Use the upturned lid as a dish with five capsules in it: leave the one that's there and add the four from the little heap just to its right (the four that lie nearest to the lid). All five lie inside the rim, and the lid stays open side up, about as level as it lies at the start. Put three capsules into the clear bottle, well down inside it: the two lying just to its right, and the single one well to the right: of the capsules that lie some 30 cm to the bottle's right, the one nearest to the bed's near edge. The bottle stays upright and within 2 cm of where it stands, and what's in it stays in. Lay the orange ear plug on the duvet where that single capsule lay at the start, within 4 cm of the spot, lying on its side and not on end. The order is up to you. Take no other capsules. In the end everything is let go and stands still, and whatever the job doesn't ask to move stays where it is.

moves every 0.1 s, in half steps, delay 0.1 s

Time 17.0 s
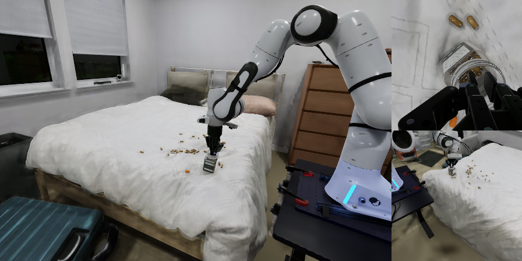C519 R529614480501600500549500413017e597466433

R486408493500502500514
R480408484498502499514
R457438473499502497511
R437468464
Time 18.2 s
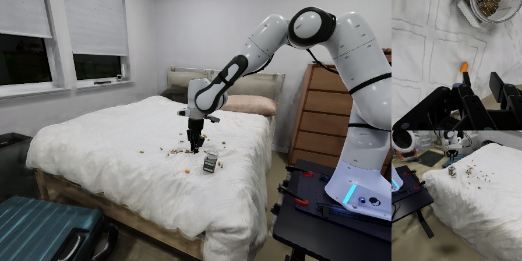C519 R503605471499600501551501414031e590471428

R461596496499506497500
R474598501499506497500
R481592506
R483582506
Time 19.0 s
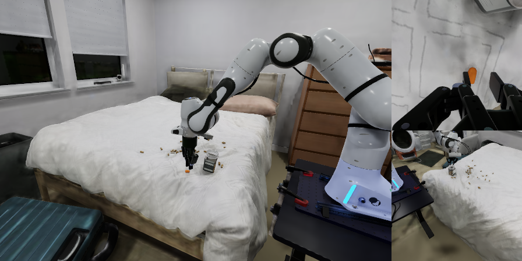C519 R498627470501600500551499414031e580486431

R488528504501506503500
R488526504501506503500
R488524504499506502500
R490526503499506502500
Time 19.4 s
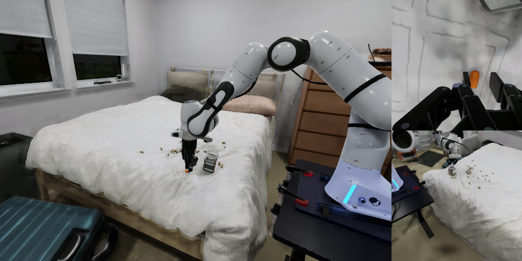C519 R498630470501600500551499414031e579489432

R490524503499506502500
R490524503501506503500
R490524503501506503500
R490520503501506503500
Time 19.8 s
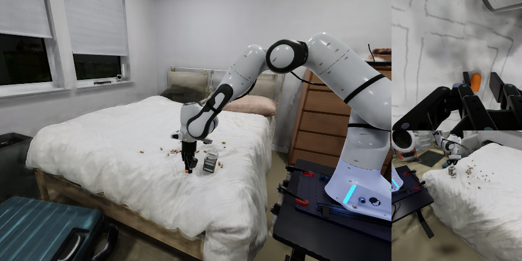C519 R498632470501600500551499414031e578490432

R491518501499506502500
R491518501499506502500
R491518501499506502500
R491518501499506502500
R491518501499506502500
R491516501499506502500
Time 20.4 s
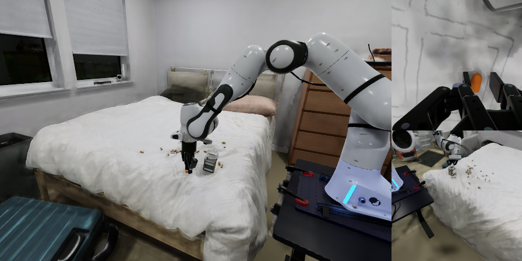C519 R498633470501600500551499414031e578491432

R491516501
R491516501499504502469
R491516501499504502469
R494518500499504502472
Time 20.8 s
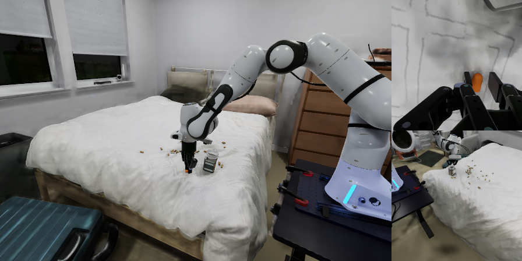C519 R497633471501600500550500413024e578491432

R495516496499504502481
R496516492499504502492
R496514492499504502494
R496514492499504502494
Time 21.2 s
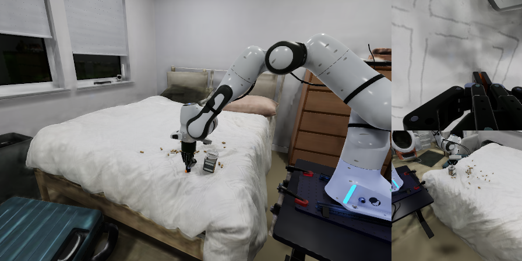C519 R497633471501600501550500413006e578491433

R496514492499504502494
R496514492
R496514492
R496514492
R496514492
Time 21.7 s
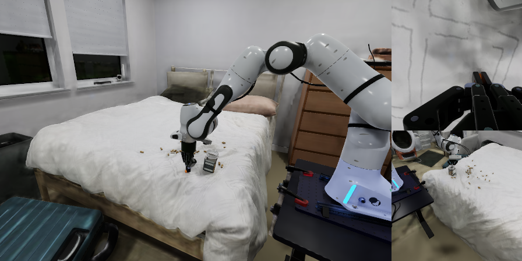C519 R497633471501600501550500413006e578491433

R496514492
R496514492
R496514492
R496514492
R496514492
R496514492
R496514492
R496514492
R496502492497508501495
R496490492497516501495
R497460490497530501495
R497430490497542501495
R498400489497552501495
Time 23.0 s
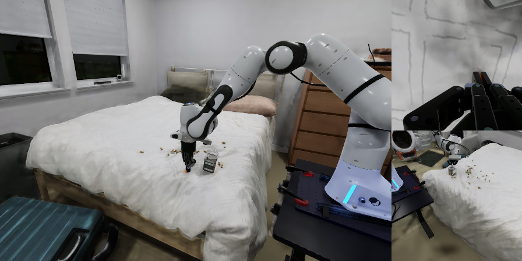C519 R496632471500600501542501409006e578491432

R504378484498556499495
R517370483497558497495
R528370481496558494495
R546386491496560494495
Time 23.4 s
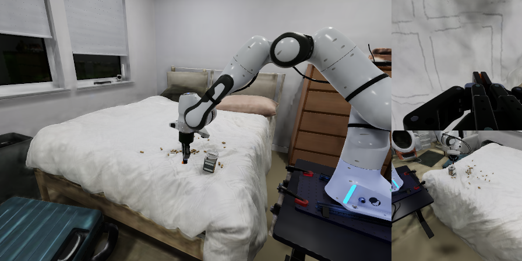C519 R492619472498600502518502402006e580484430

R561400503496560494495
R580426521495558496495
R593444530493556495495
R601458537493554495495
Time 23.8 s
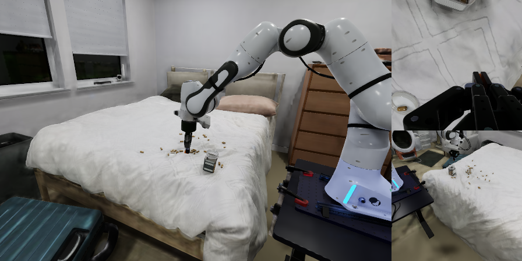C519 R497607476499600503490503401006e584476427

R603466538492552497495
R601472539494550498495
R597474538494550500495
R592478538496550500495
